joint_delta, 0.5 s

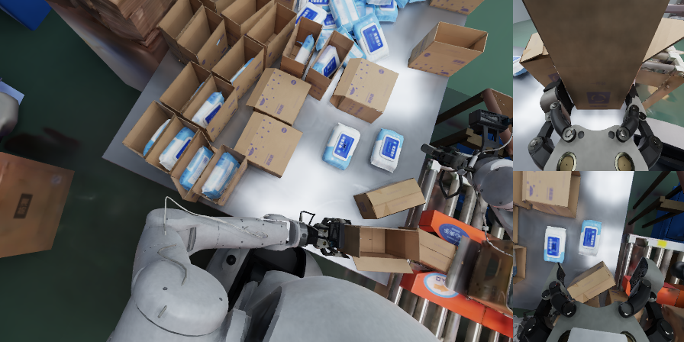R joints -8 -39 7 -101 -10 41 51, 538 -199 240, 56 10 -82, 17 -98 0, 120. L joints 74 -62 -17 -86 76 -3 21, 223 -101 79, 33 -93 -15, -94 -33 -1, 98. Camera 161 203 858, 18 7 -98, 42 -91 1

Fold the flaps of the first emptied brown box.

R500500500500500500500501 L498477505552510501527523
